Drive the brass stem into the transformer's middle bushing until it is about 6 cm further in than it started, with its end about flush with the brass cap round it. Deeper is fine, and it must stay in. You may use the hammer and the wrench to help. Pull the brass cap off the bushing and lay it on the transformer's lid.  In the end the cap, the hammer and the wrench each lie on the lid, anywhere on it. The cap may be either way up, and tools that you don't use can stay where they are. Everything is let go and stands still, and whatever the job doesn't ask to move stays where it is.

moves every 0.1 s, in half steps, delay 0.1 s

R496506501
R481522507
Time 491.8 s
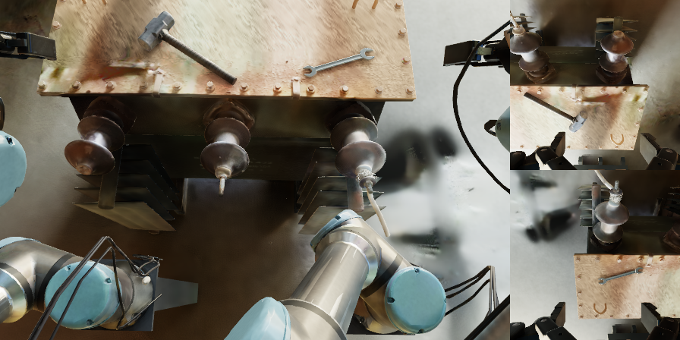C572 R588632339498588548400498500088 L406631339501588548400500502087

R459546510499500498500
R433576515499500496500
R404604517
R377628513500500494500
R351646505504502492500
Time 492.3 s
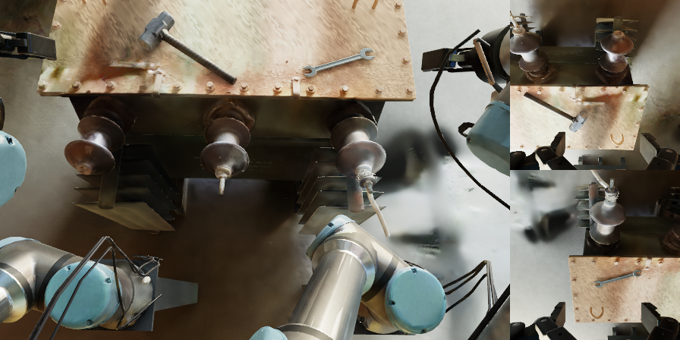C572 R579642341499588548400499500088 L406631339501588548400500502087

R333656491508502493500
R321660474513502495500
R318656453516502498500
R325646436520504502500
R342632424521504505500
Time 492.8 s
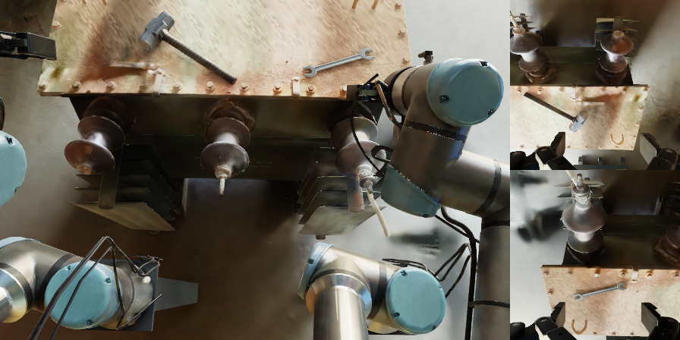C572 R553666339502585552400502501088 L406631339501588548400500502087

R363614419522502507500
R391592424518502509500
R421566439515502507500
R451542458510500505500
R472524474505500502500
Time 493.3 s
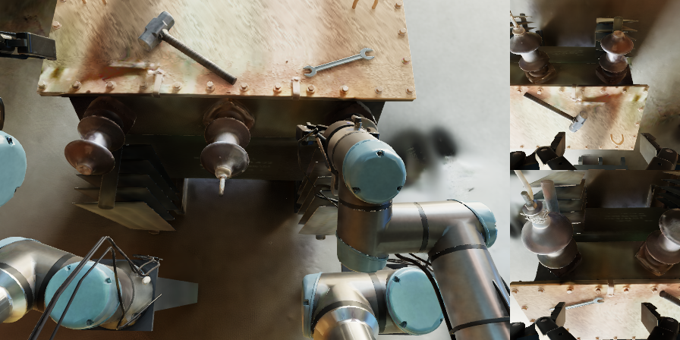C572 R536680328500580560400498502088 L406631339501588548400500502087

R486512486
R493506492
R497504497
hold
hold
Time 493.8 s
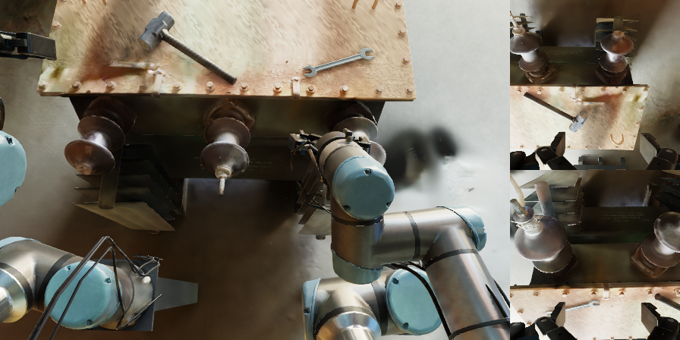C572 R534682326499580561400498502088 L406631339501588548400500502087

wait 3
R498502501
R490508501499502498500
R478516504499504496500
R462528507498506494500
R441540508499506492500
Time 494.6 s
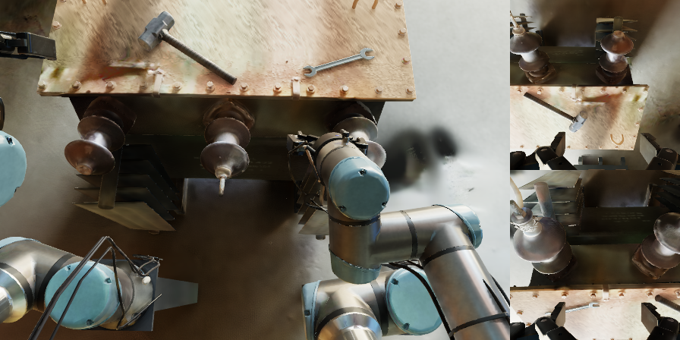C572 R533684327501580560400499503088 L406631339501588548400500502087

R420550507500508489500
R399562502504508488500
R378572492510508486500
R359582478518508485500
R344588459524506485500
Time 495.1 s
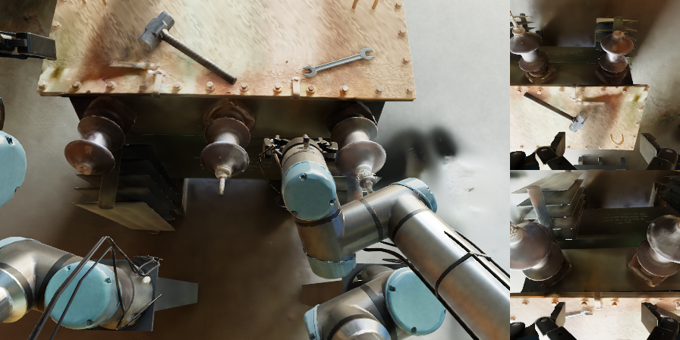C572 R519693327508579561400505507088 L406631339501588548400500502087

R334592437534502488500
R332592413540500492500
R337592392545496497500
R348588373549492502500
R365580363549488506500
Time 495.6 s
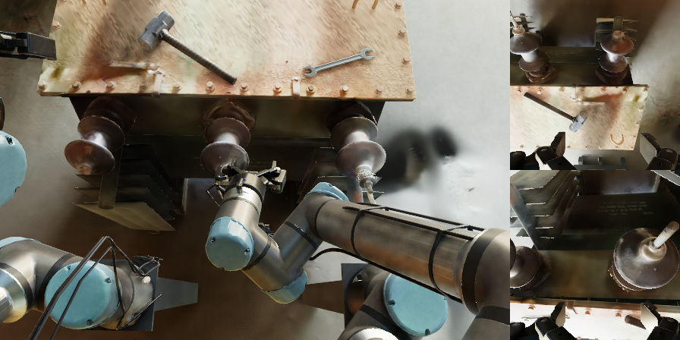C572 R494707316513566574401509509088 L406631339501588548400500502087

R388572361548486511500
R409560369543486513500
R433548388534488513500
R455534414525490512500
R472520444518492509500
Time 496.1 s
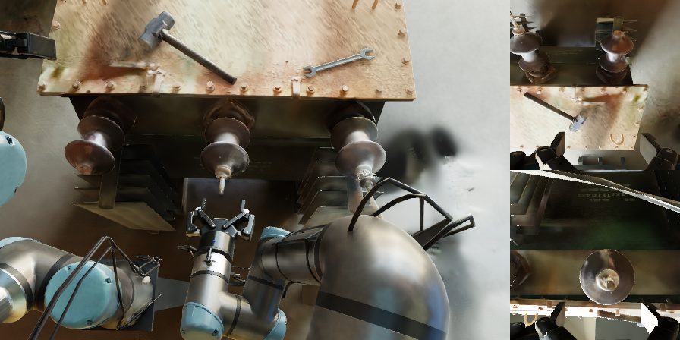C572 R480717297505548587400502504088 L406631339501588548400500502087

R484512467510496505500
R490504484505498502500
R495502493
R497500497
hold
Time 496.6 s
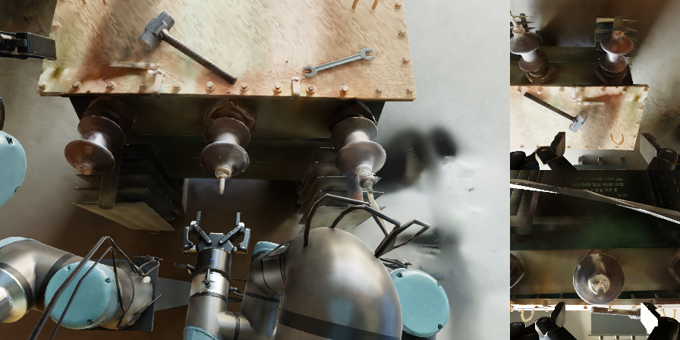C572 R478718293502545590400500502088 L406631339501588548400500502087

hold
hold
hold
hold
R500502506500500500460
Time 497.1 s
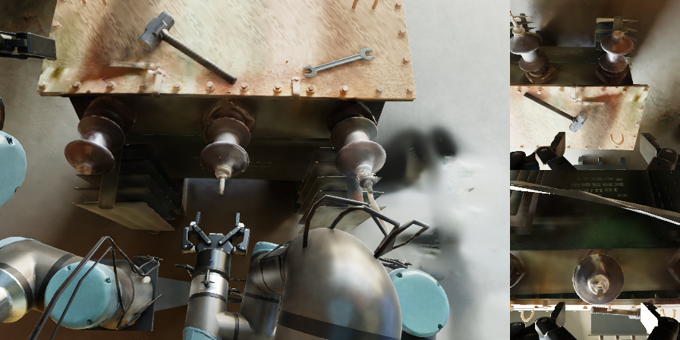C572 R478718293502545590400500502088 L406631339501588548400500502087

R500504513500500500460
R500508519500500500460
R500510523
R500512525500500500460
R501512527500500500460
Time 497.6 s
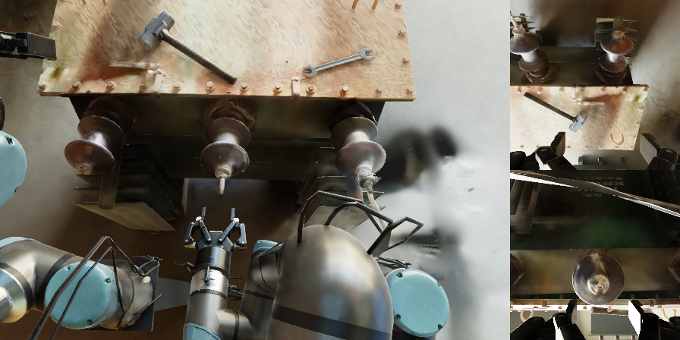C572 R478719295502544590400500502050 L406631339501588548400500502087

R501512527500500500460
R501512527500500500460
R501514527500500500460
R501514527500500500471
R501514527500500500484
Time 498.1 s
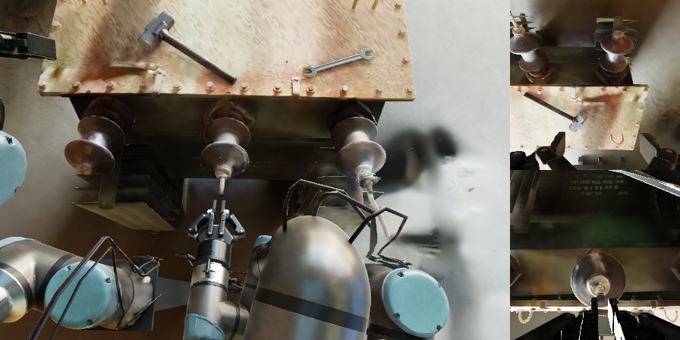C572 R478721299502544590400500502009 L406631339501588548400500502087

R501514527500500500492
R500516532
R502518535
R501520540
R502522542
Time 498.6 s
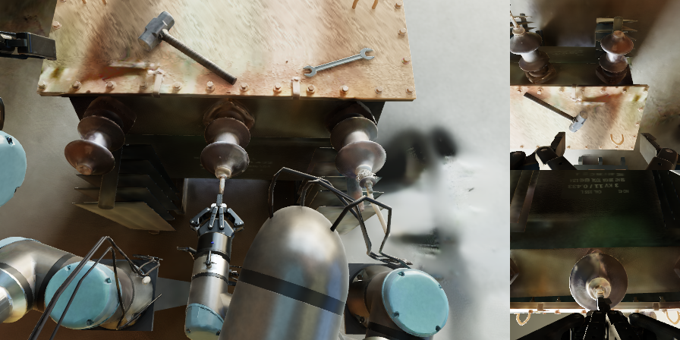C572 R478723303502544590400500502000 L406631339501588548400500502087

R502522542
R501520538
R502518535
R501516534
R502516531
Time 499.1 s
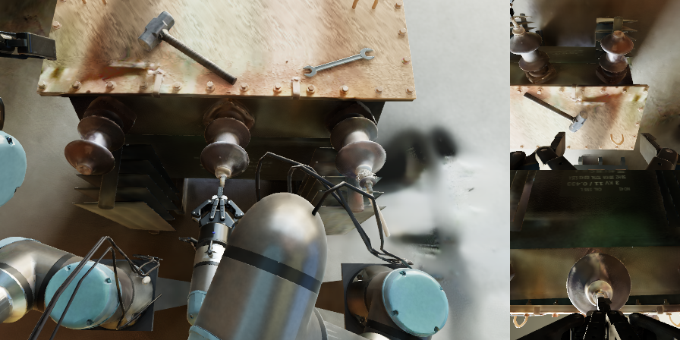C572 R478726309502544590400500502000 L406631339501588548400500502087

R502514529
R501514527
R502512525
R502512523
R503510520
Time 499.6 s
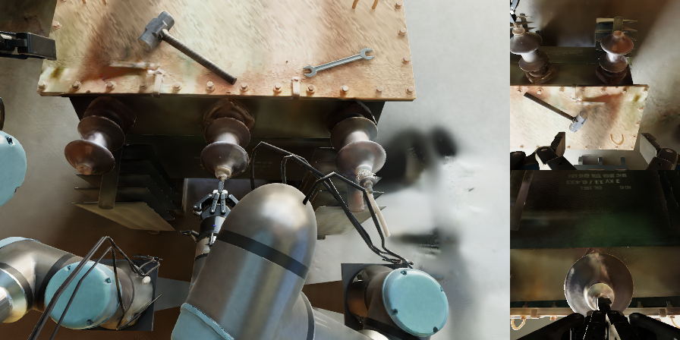C572 R478727312502544590400500502000 L406631339501588548400500502087

R502510518
R502508516
R501508515
R503508514
R502506512
